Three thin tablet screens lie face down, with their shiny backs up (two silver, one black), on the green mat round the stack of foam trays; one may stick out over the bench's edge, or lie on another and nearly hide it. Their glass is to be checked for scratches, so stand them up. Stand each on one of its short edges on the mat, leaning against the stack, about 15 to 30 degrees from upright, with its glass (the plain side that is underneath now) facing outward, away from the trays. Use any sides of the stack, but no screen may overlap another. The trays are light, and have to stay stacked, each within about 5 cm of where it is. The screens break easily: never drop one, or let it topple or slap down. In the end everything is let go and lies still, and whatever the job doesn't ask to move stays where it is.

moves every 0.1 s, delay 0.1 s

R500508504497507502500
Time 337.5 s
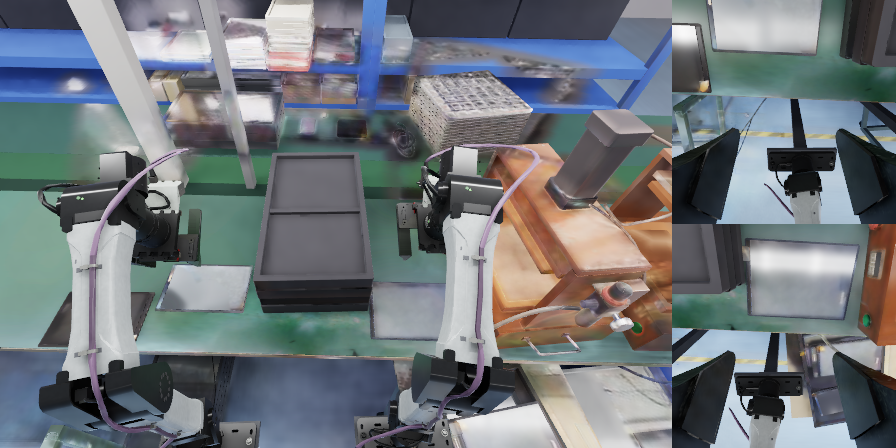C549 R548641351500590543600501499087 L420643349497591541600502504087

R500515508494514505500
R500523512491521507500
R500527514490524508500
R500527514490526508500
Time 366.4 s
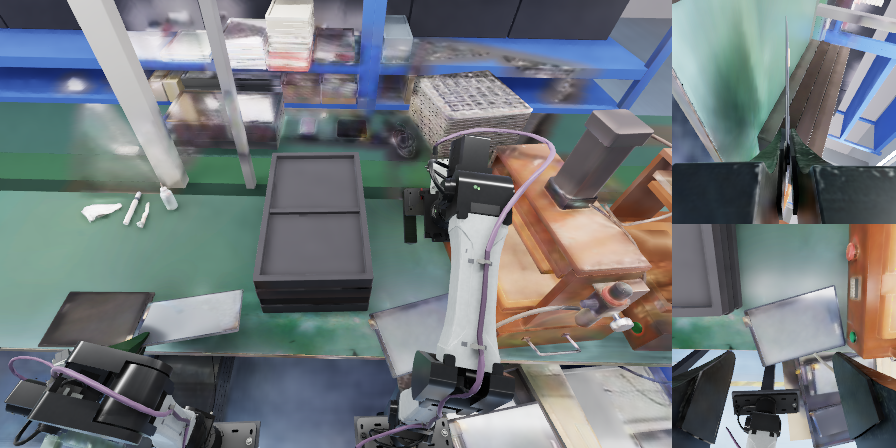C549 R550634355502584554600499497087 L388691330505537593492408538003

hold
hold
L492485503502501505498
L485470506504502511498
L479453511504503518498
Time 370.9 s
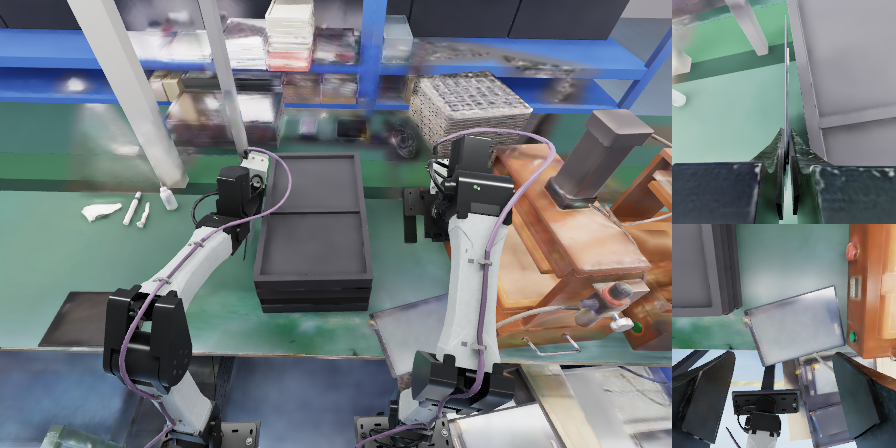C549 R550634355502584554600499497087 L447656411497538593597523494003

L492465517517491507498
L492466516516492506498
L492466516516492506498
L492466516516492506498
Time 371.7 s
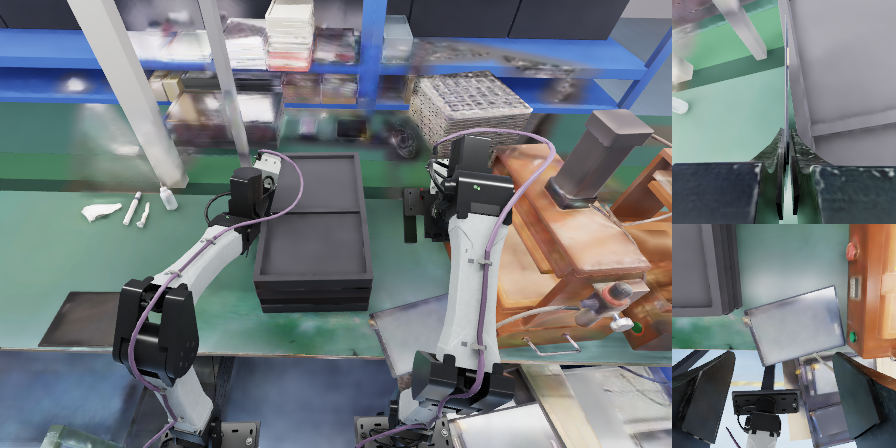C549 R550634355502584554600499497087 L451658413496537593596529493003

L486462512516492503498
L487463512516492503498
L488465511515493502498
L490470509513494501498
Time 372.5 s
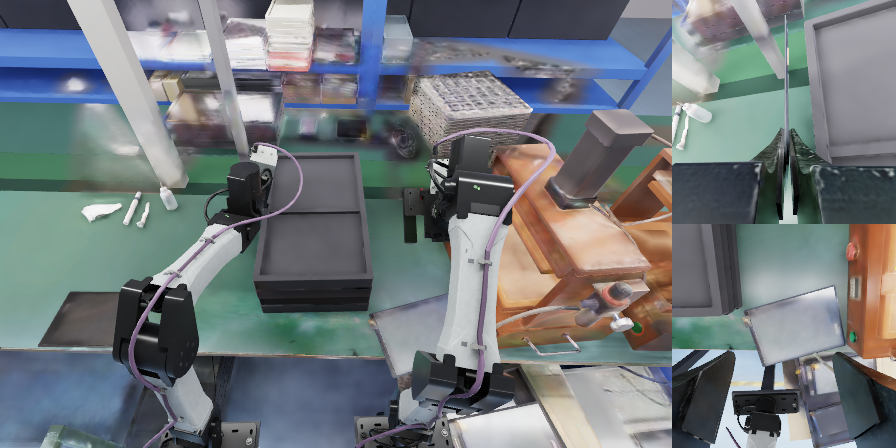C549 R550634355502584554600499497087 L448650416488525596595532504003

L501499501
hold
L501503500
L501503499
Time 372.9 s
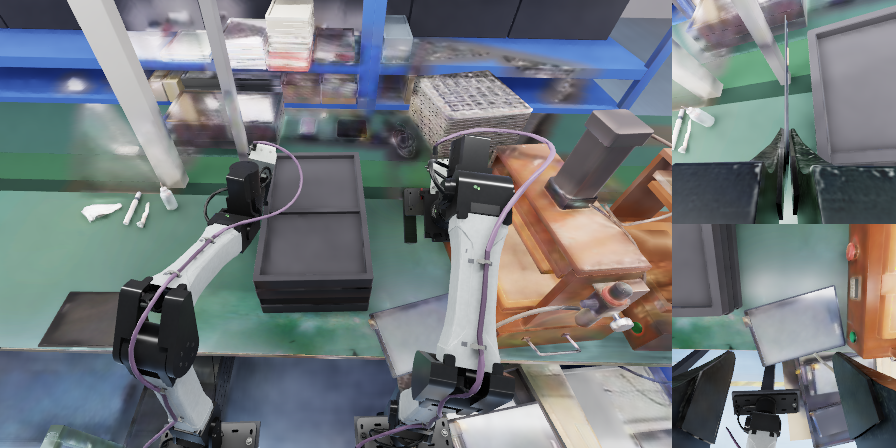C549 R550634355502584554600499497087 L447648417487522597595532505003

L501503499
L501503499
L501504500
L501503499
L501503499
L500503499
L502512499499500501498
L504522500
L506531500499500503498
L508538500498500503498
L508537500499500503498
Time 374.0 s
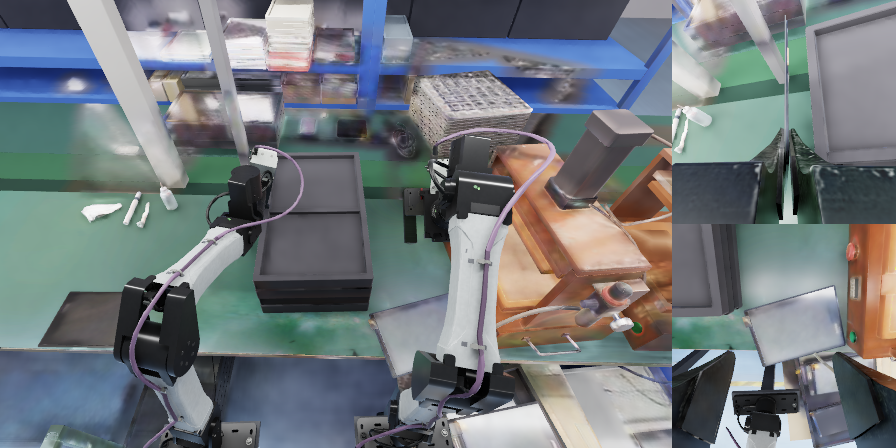C549 R550634355502584554600499497087 L448652417488522597595532505003

L505530499500499503498
L501522499501499503498
L499517499502498503498
L498516499502498502498
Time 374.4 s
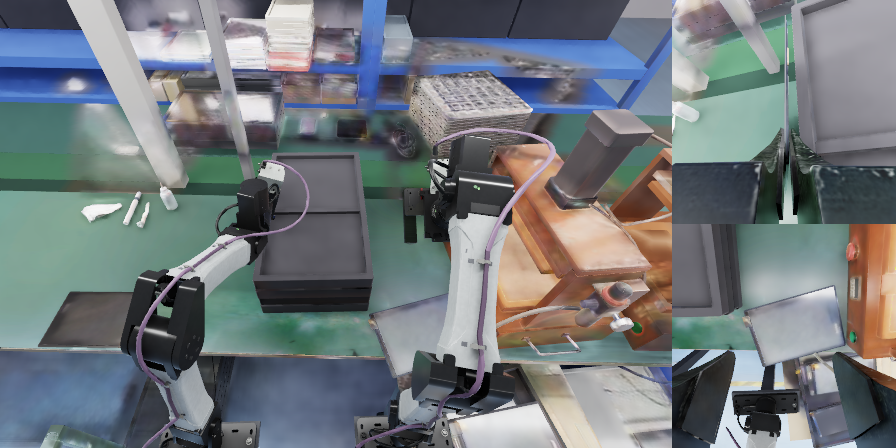C549 R550634355502584554600499497087 L451661417489524596594533502003

L498519499
L500519498500498503498
L502518498500498504498
L505517497499498506498
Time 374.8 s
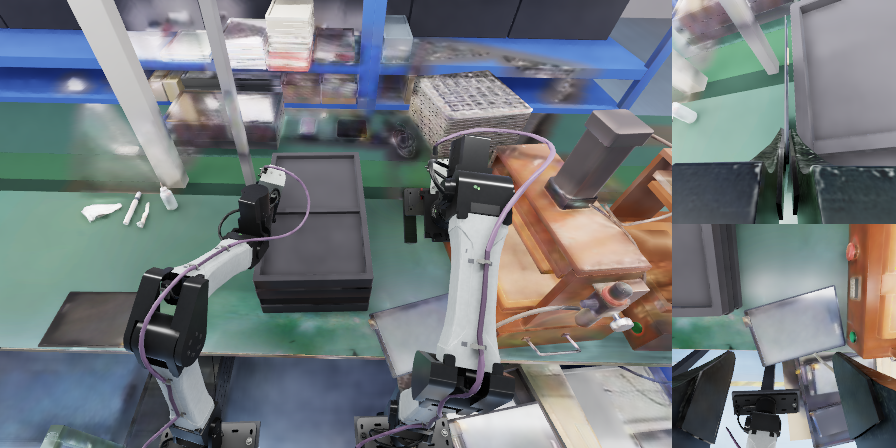C549 R550634355502584554600499497087 L451664417489522597594533503003

L507518497498498508498
L504516497498498507498
L500515496498498505498
L499514496497498503498
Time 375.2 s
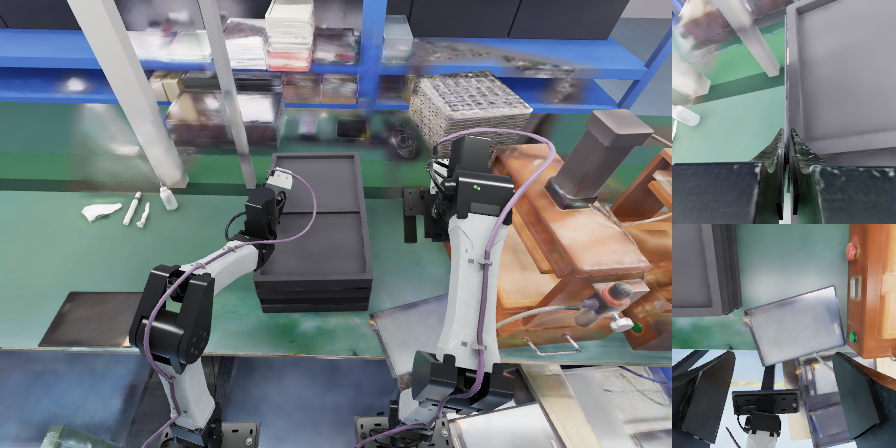C549 R550634355502584554600499497087 L453665418488520597593537504003

L499513496497498503498
L499513496497498503523
L499513496497498503523
L501512493497499502531
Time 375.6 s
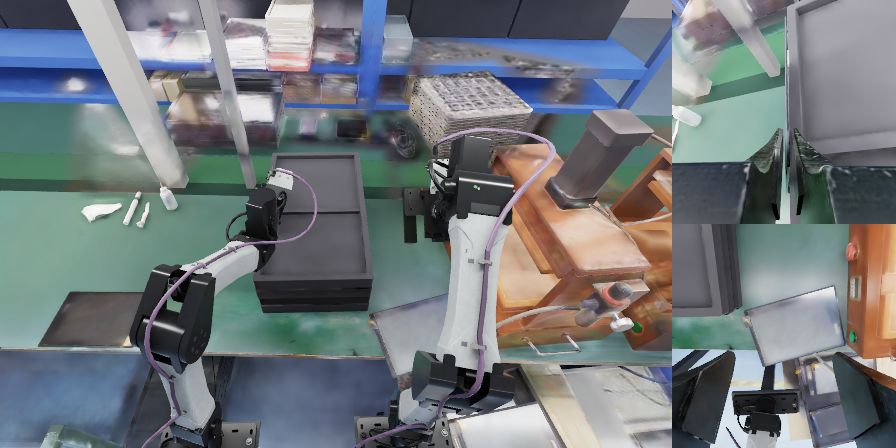C549 R550634355502584554600499497087 L453665418487519597592538504016

L502513490496499502515
L502510489496500501523
L502504488498500501515
L502498483499499500515
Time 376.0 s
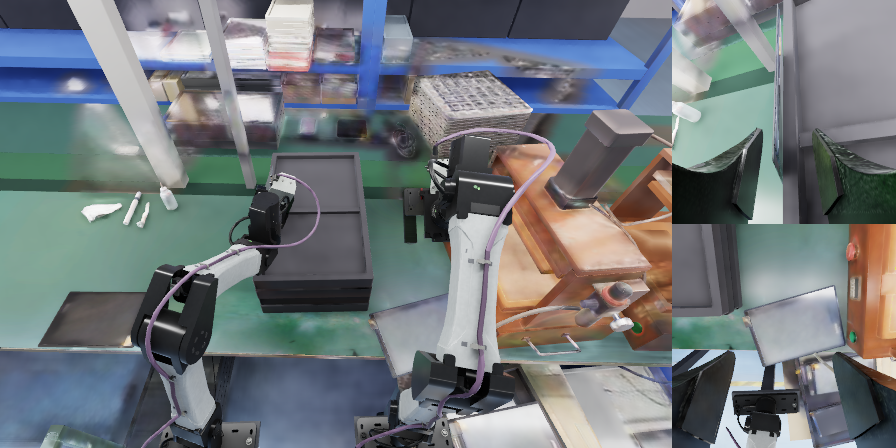C549 R550634355502584554600499497087 L454668416487521597592540504049

L502492479499499500507
L501486481500500499505
L500483482
L498486482
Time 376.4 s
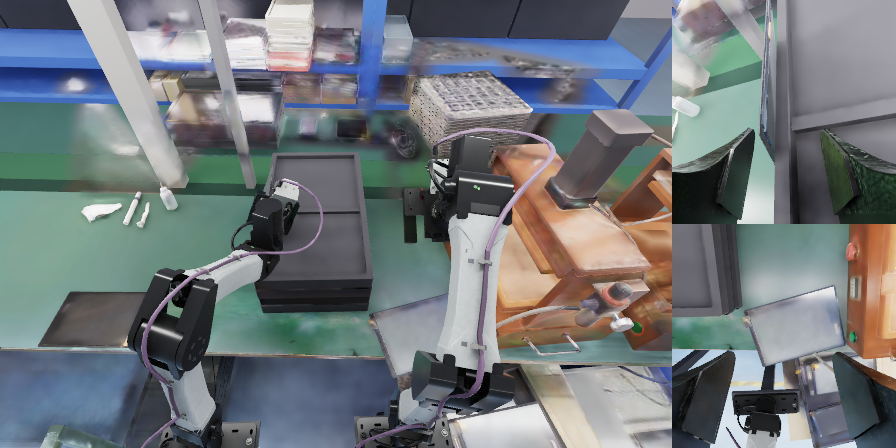C549 R550634355502584554600499497087 L456669412487522597591541503059

L499491482
L500492483
L499493484
L498493483
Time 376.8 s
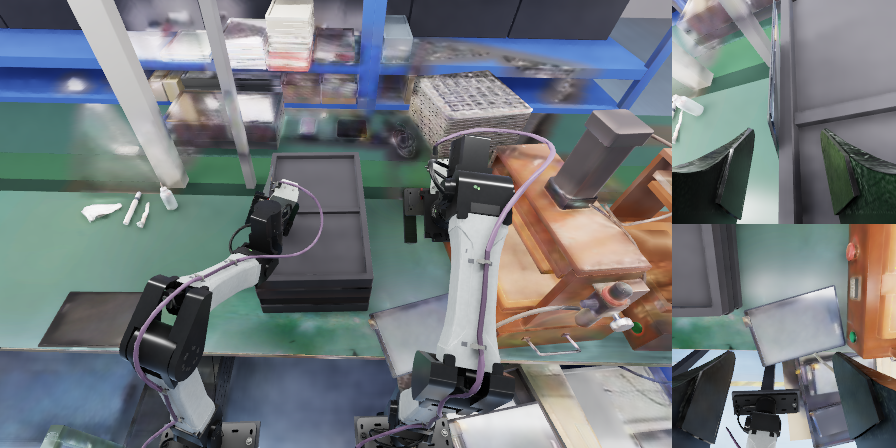C549 R550634355502584554600499497087 L456667409487520597591540504060

L498494483
L498496486
L498497489
L498498491
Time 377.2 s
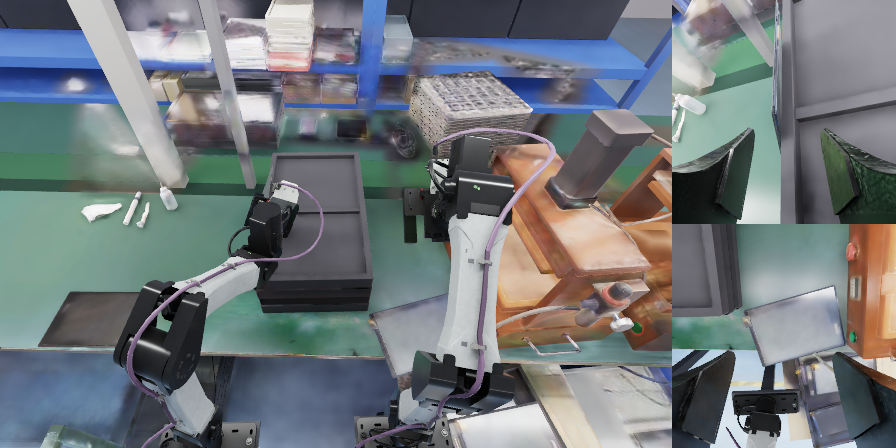C549 R550634355502584554600499497087 L456665407487520597591540504060

L498499491
L498499491
L498498492
L499500495
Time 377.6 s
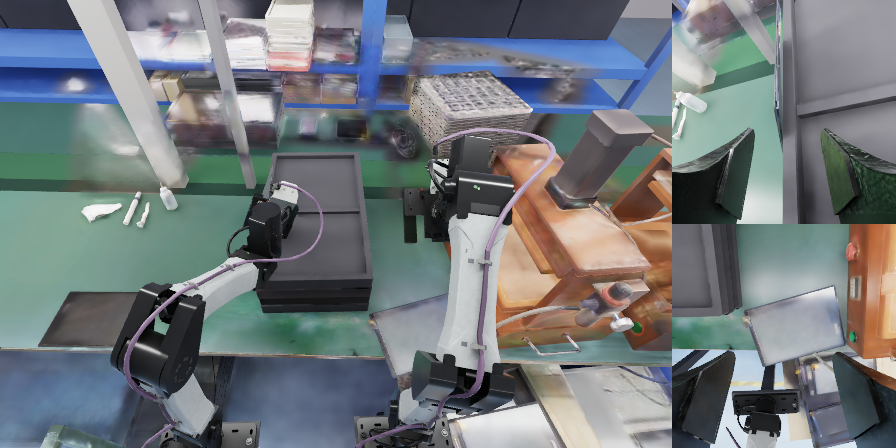C549 R550634355502584554600499497087 L456665405487521597591541504060

L500502498
L500504499
L500503500
hold
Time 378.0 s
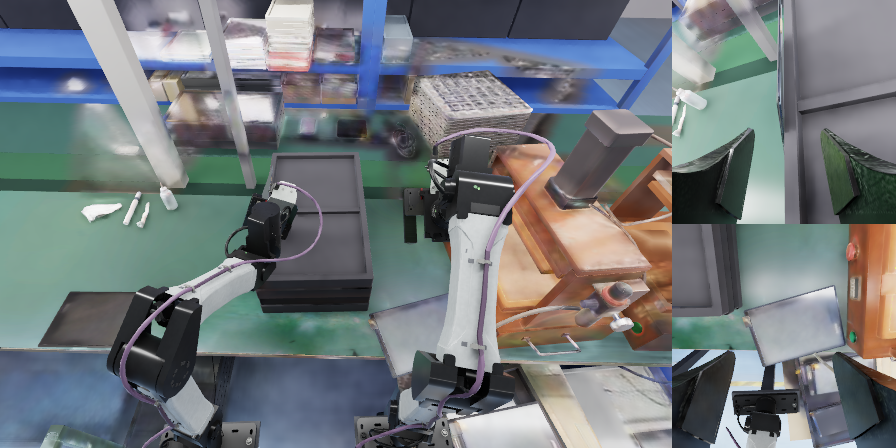C549 R550634355502584554600499497087 L456665404486522597592540504060

hold
hold
L507495488500501495500
L513491475500501490500
L518486464500502486500
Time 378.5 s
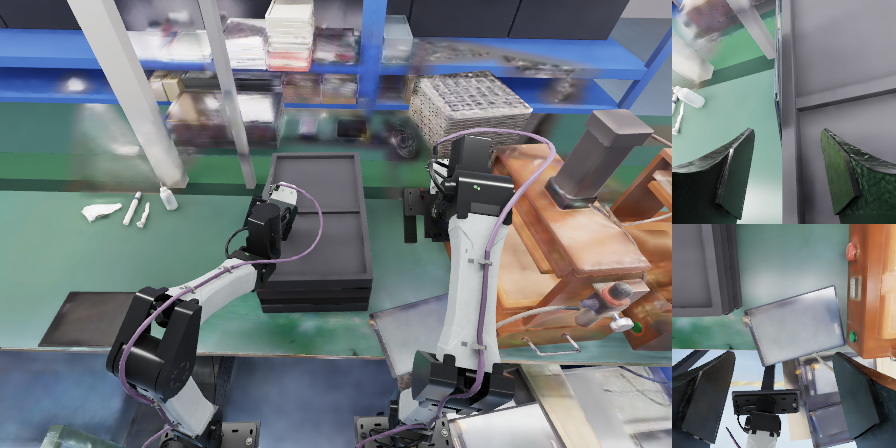C549 R550634355502584554600499497087 L457665402487523596592538503060

L513486474501501489500
L513490475500501488500
L516499473497501488500
L522501466496503486500
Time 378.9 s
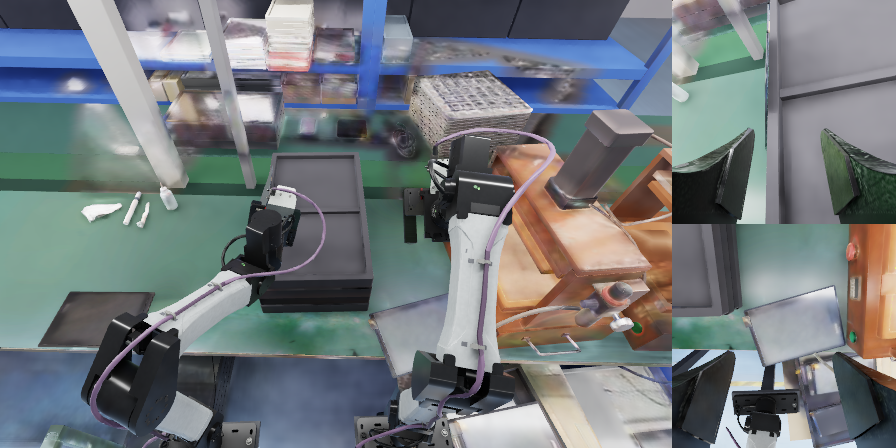C549 R550634355502584554600499497087 L462659393493523597596526501060

L516498476497502489500
L516497476498501488500
L518500474497501487500
L525501467496503486500
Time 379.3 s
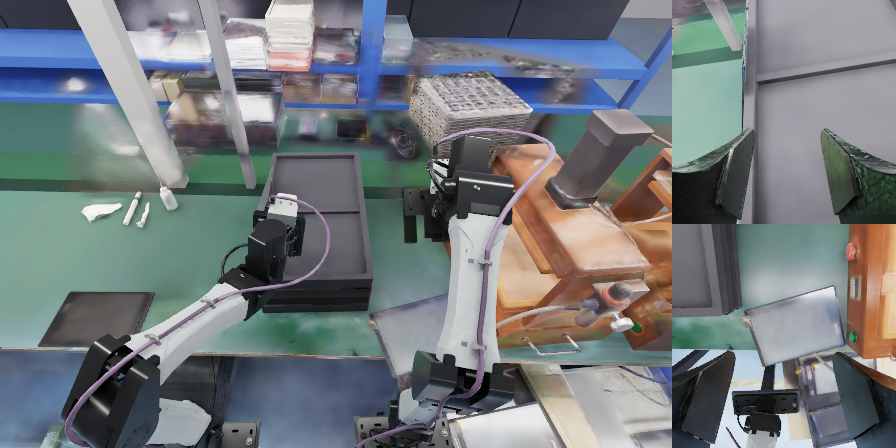C549 R550634355502584554600499497087 L469658384499525597599514497060

L517499476497502489500
L515498477497501488500
L517501474497501487500
L523501467496503486500
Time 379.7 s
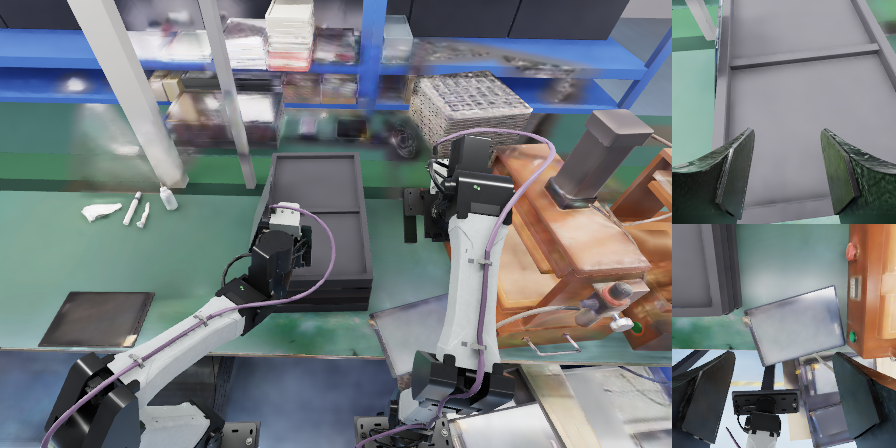C549 R550634355502584554600499497087 L476656375507526596600501493060

L525500464496504484500
L524500465496503483500
L521503468495503484500
L522507469494503484500
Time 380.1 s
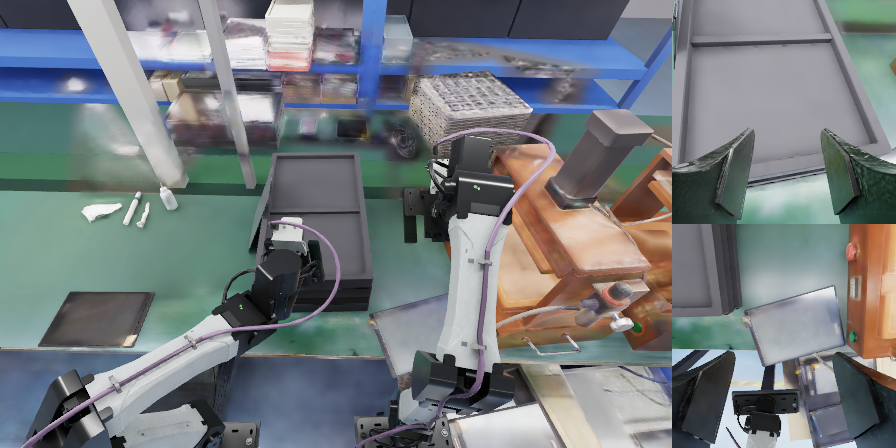C549 R550634355502584554600499497087 L485655363518526595598485486060

L522509469493503483500
L520509473494502485500
L520514474493502484500
L520517474492502483500
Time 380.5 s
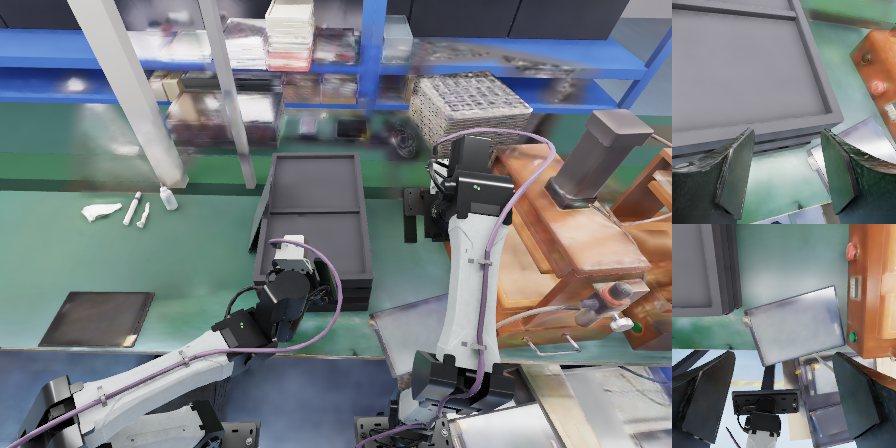C549 R550634355502584554600499497087 L493657352528528592593468482060

L519517477492501485500
L520518479492501484500
L521519481492501482500
L520522482492501483500
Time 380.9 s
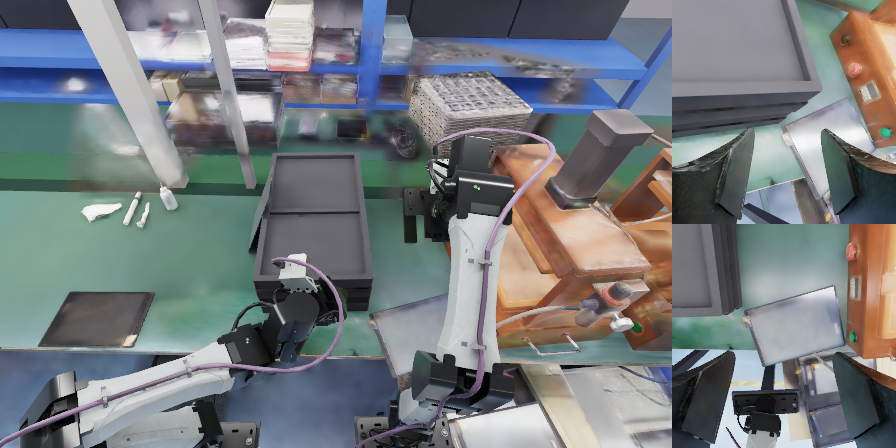C549 R550634355502584554600499497087 L499664343535533588587455482060

L522523483491500483500
L524523484491500482500
L524527484490500483500
L523530483489500483500
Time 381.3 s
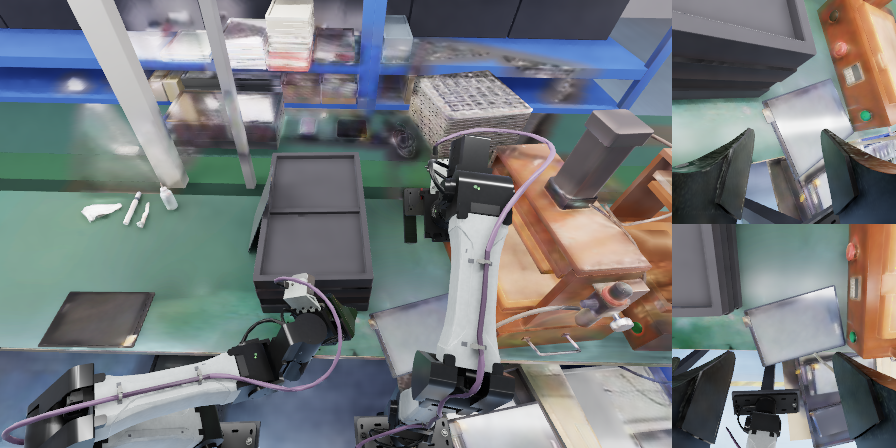C549 R550634355502584554600499497087 L505673336542536583580442485060

L523528483489500482500
L523526483490501482500
L523527483489501482500
L525527483488501482500
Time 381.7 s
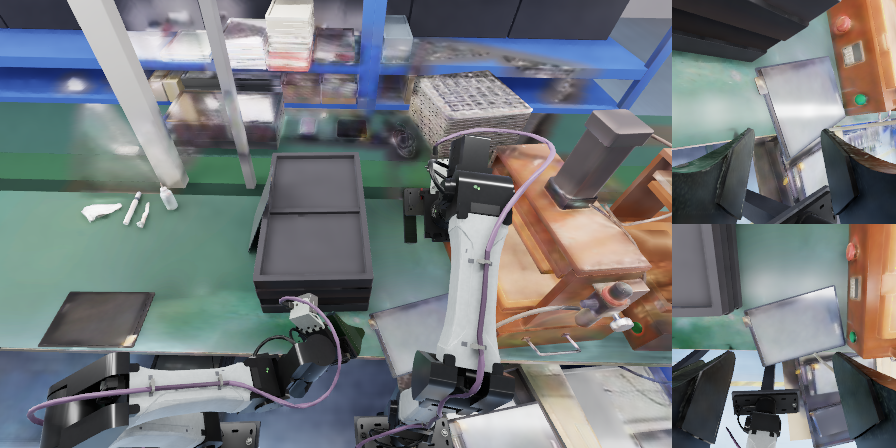C549 R550634355502584554600499497087 L510685330547541578572431492060

L525525483488501482500
L527526484487501483500
L527526486487502483500
L527525488488502485500
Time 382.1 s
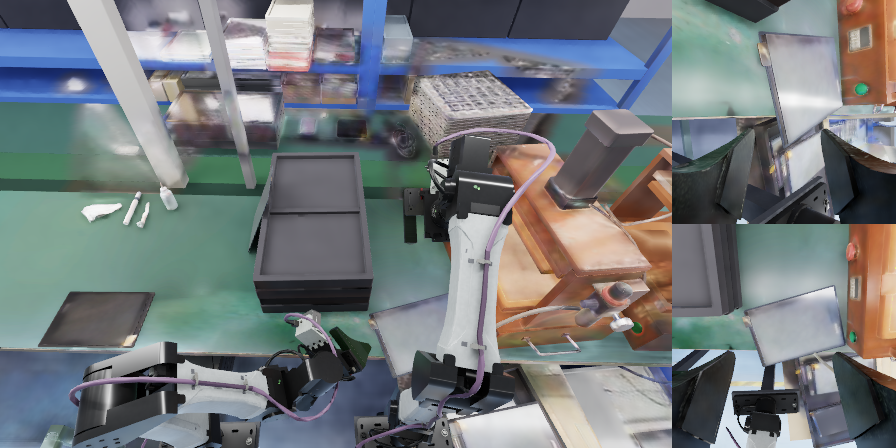C549 R550634355502584554600499497087 L514696325551544574564423502060

L522517490490502487500
L520512493492502489500
L518510495493501490500
L516513496494502493500
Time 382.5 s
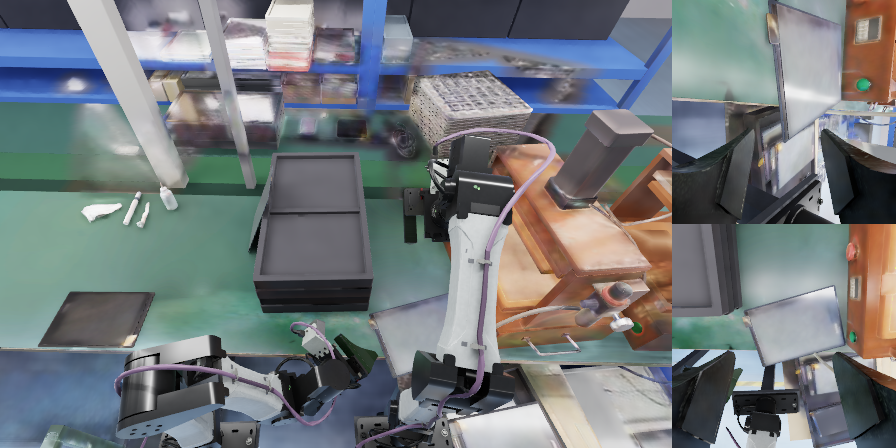C549 R550634355502584554600499497087 L519704323554546570557418510060

L515512496495502494500
L516508497496502494500
L515507497497502495500
L515506497497502495500
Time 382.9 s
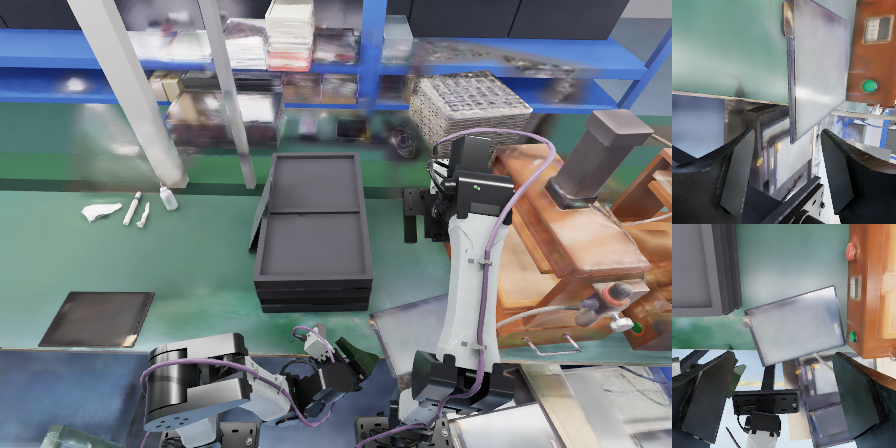C549 R550634355502584554600499497087 L520709322554548569555418514060

L516505498497503495500
L517504498497503495500
L516502498497503495500
L515499499498502496500
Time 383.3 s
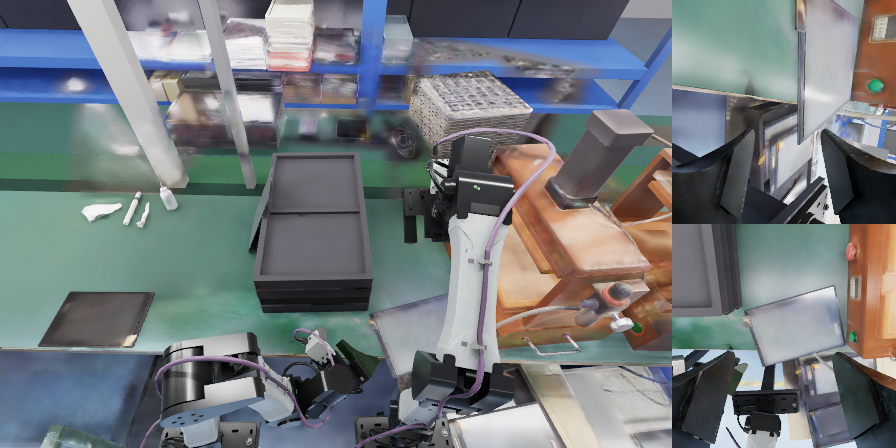C549 R550634355502584554600499497087 L521712322555549568554417516060

L514497500499502496500
L514497500499502497500
L513498499499503497500
L512499499499503497500
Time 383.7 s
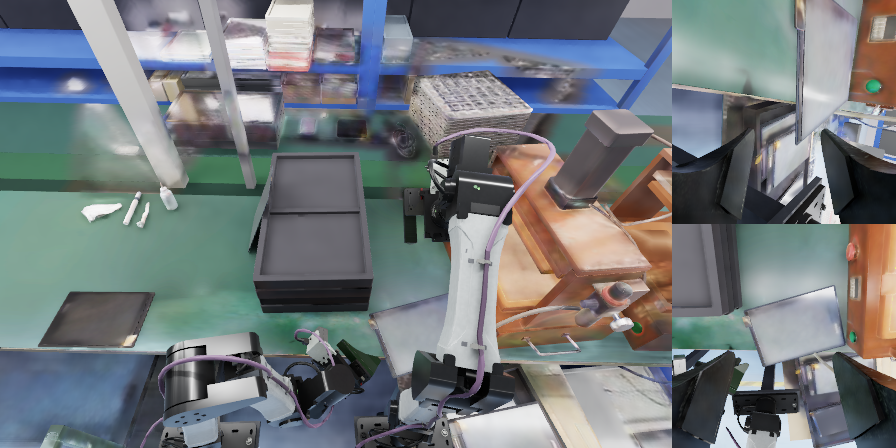C549 R550634355502584554600499497087 L522711322555549568552417517060

L509500499499502498500
L506500500
L504498500
L502499500
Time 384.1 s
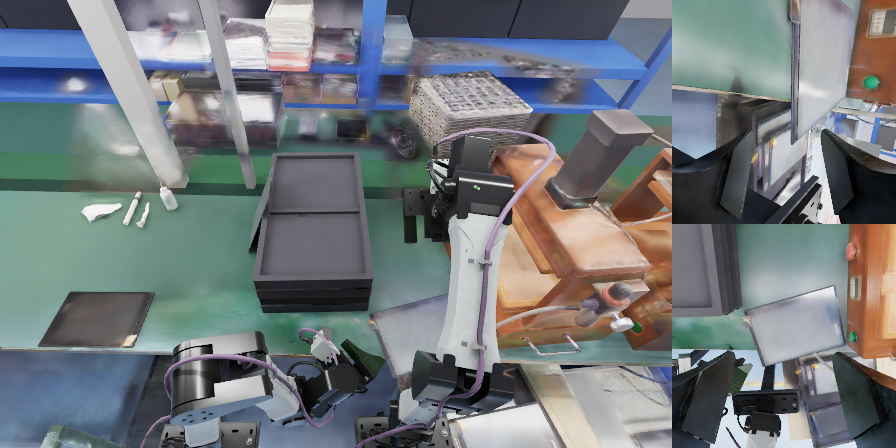C549 R550634355502584554600499497087 L524711321558548566551416517060

hold
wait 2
L509502500500501500495
L519504500500501500495
L526506500
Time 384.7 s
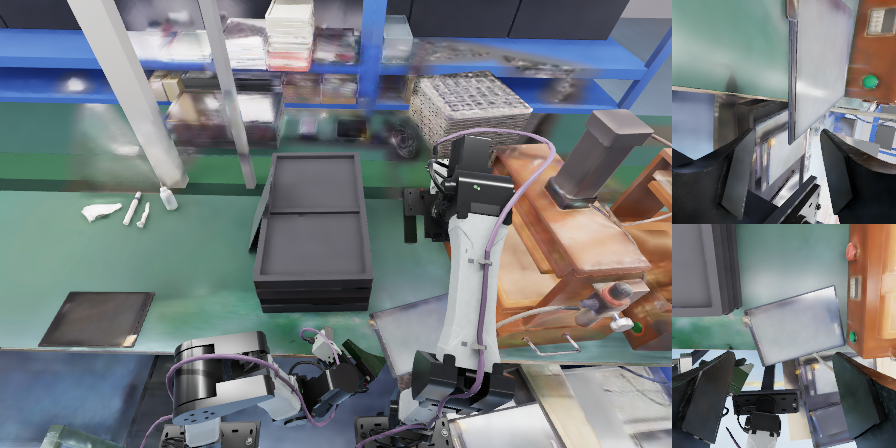C549 R550634355502584554600499497087 L526712322558548566551416517057

L528506499499502500500
L525510502
L522515504
L519518504
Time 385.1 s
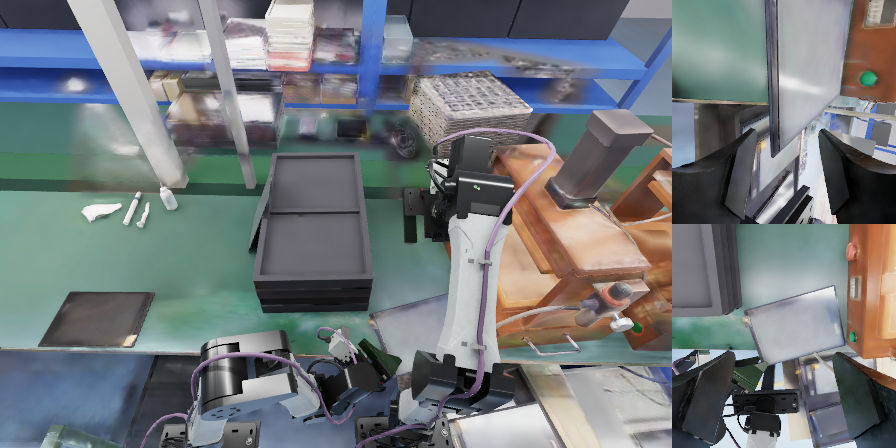C549 R550634355502584554600499497087 L536713323560547565549415516055

L517517504
L510510503
L504505501
L499503500500500501460
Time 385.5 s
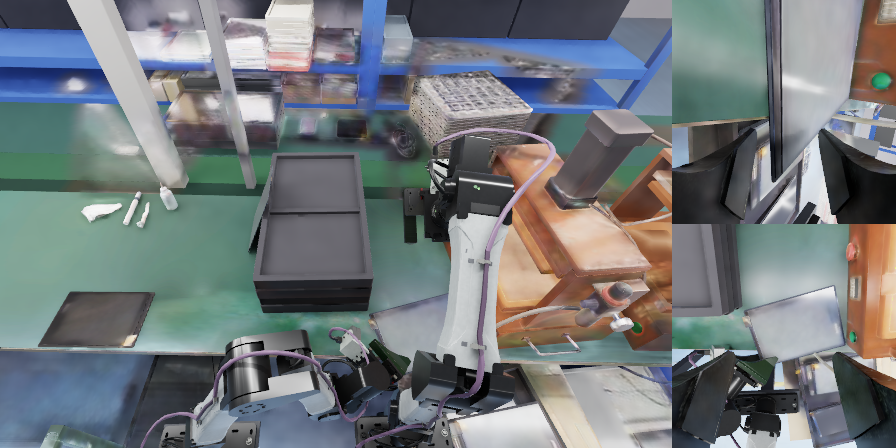C549 R550634355502584554600499497087 L541717324560548564551415516055

L499503500500500501460
L499503500500500501461
L496507500500500503476
L497506499500500503476
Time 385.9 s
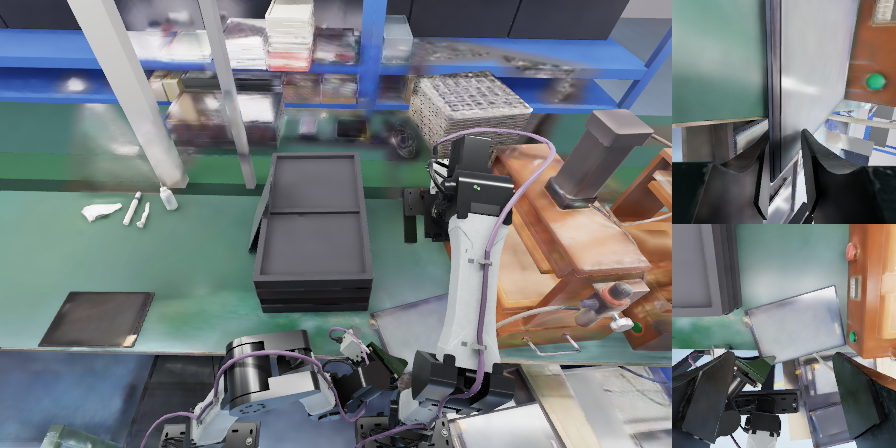C549 R550634355502584554600499497087 L542717324560547565548414517024

L497506499500500504477
L498501500500500504490
L499495500501501504490
L499484500501501504490
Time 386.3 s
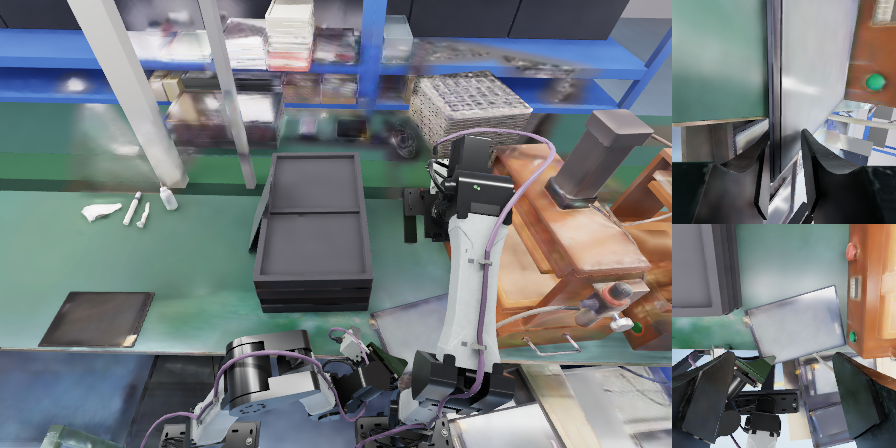C549 R550634355502584554600499497087 L542717324560547565548414518024

L500473500501501504490
L502465501501501504490
L504462501501501504479
L506464502501501505482
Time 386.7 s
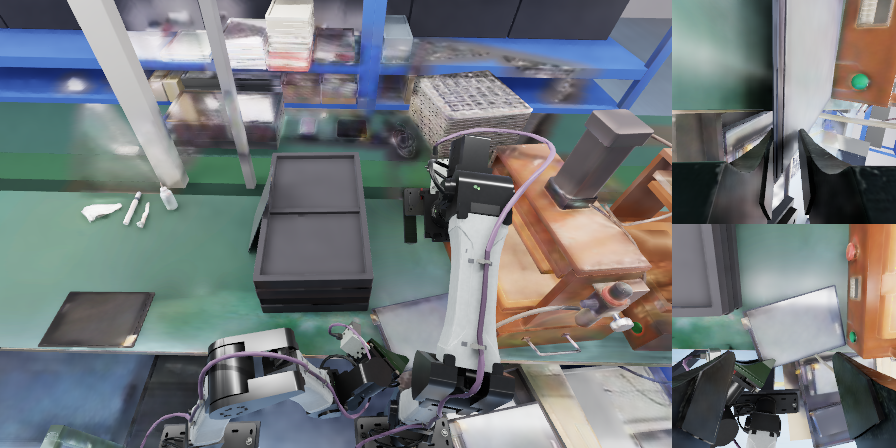C549 R550634355502584554600499497087 L542709324560547565547414518018

L508464503501501505484
L510465503501501505486
L511468503501501505489
L510478502500502508494
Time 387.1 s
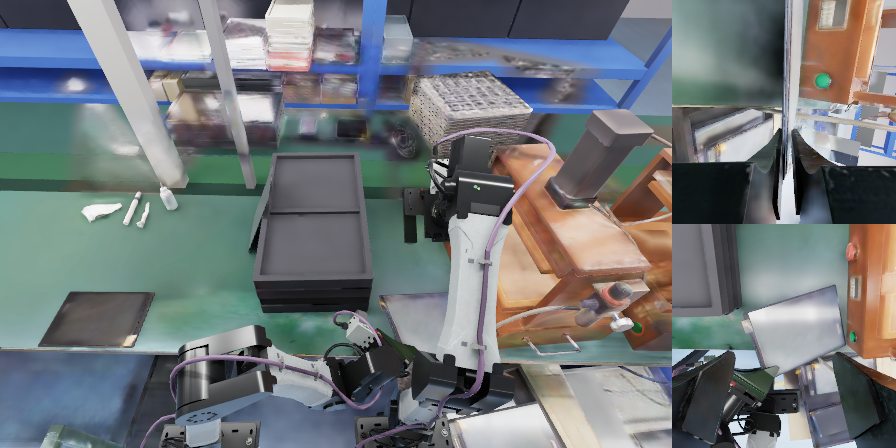C549 R550634355502584554600499497087 L546694326561543566544412516005

L507486501498501509500
L503477503498501507500
L498469504499501505500
L490463506499501503498
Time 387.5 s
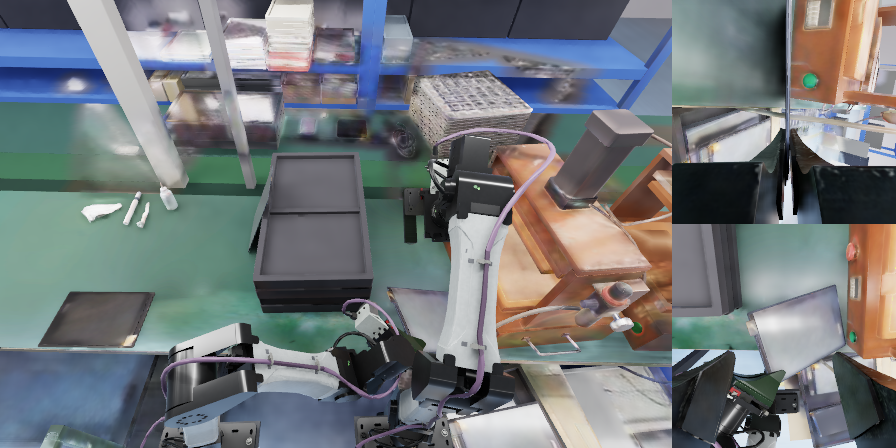C549 R550634355502584554600499497087 L549688327559547566550415516003

L483455507
L484460508
L490466508
L497470507502499495498
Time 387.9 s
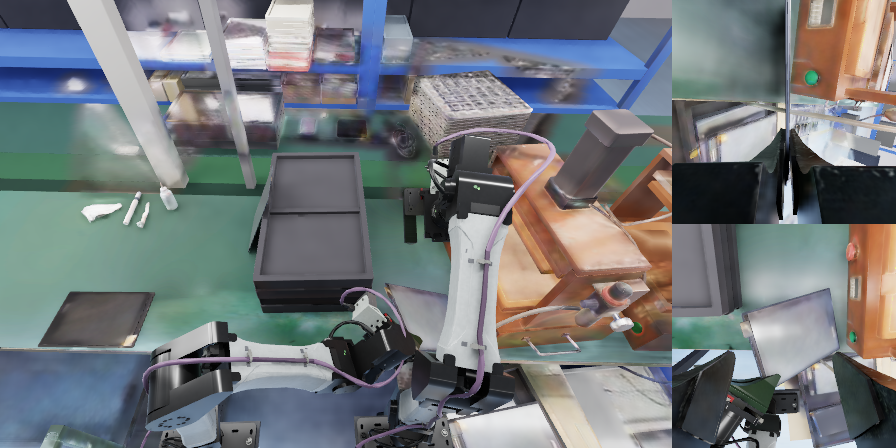C549 R550634355502584554600499497087 L546684327557553563555419518003

L499471506503499495498
L499471506503499494498
L499473506503499494498
L502475506503499494498
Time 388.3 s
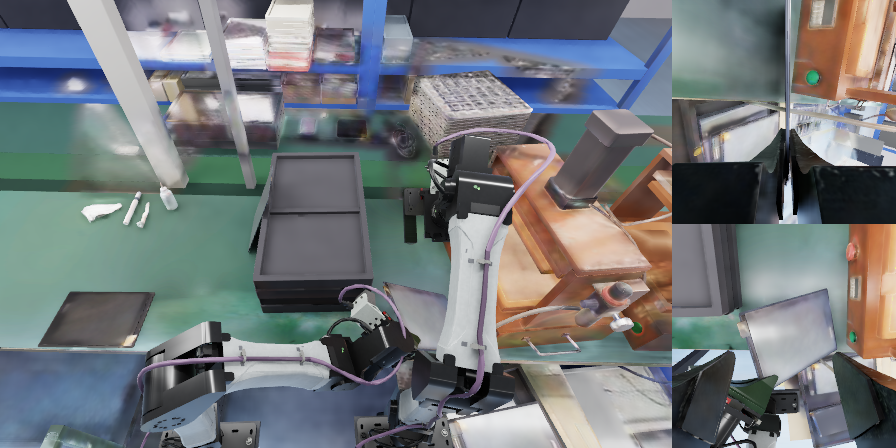C549 R550634355502584554600499497087 L545682327557554562556419518003

L504479505503499494498
L504486503502499495498
L503492502501499497498
L502495502501499497498
